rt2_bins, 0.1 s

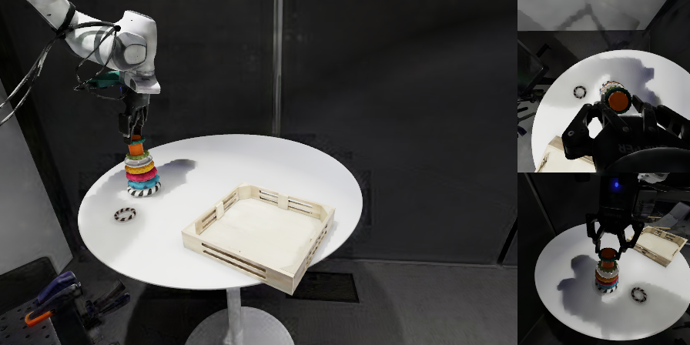R 501 406 185, -18 20 -96, 76 65 -1, 64. Camera 184 -484 528, 61 64 -48, 72 -69 -1

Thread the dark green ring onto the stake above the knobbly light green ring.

0 128 128 124 128 128 128 185
